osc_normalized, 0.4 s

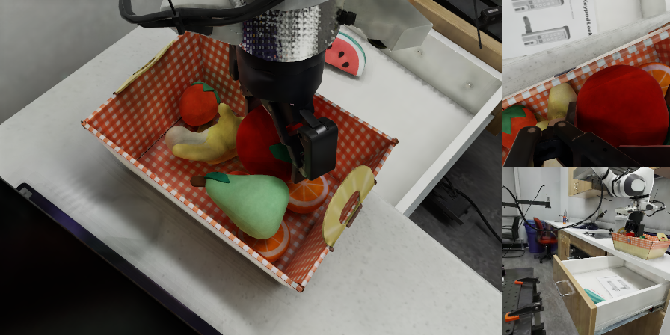R 724 77 67, 3 9 -100, 20 97 10, 88. Camera 921 239 519, -32 -32 -89, -74 67 2

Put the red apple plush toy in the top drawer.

[0.001, 0.000, -0.035, 0.004, -0.004, -0.004, -0.03]
